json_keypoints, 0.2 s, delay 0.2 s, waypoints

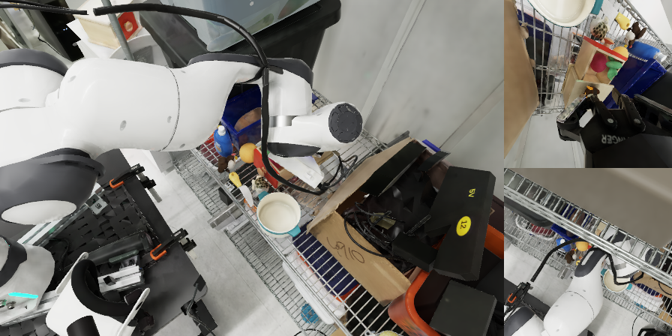R 754 -102 163, 19 49 -85, -44 82 37, 41. Camera 367 -444 855, 30 42 -86, 81 -58 0
{"arm": {"points": [731.5, -160.7, 265.1, 767.9, -127.5, 151.6, 741.1, -77.5, 174.0]}}

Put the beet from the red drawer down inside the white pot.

{"arm": {"points": [706.9, -159.5, 235.4, 741.9, -103.7, 130.4, 703.8, -63.3, 157.4]}}
